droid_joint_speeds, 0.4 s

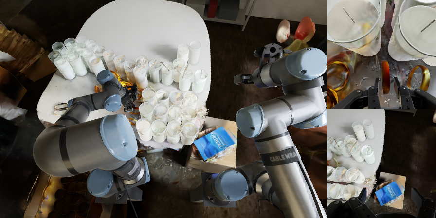R joints -72 -52 -112 -77 82 16, 370 -332 429, 49 1 -87, 0 -100 -1, 88. L joints -72 -91 -129 -55 75 104, 433 207 84, 1 -26 -96, -100 -8 1, 34. Camera -88 -9 1011, 49 3 -87, 3 -100 -2

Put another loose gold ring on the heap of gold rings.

[0.00, 0.00, 0.00, 0.00, 0.00, 0.00, 0.00, 0.00, -0.01, 0.00, 0.01, 0.00, 0.00, 0.61]
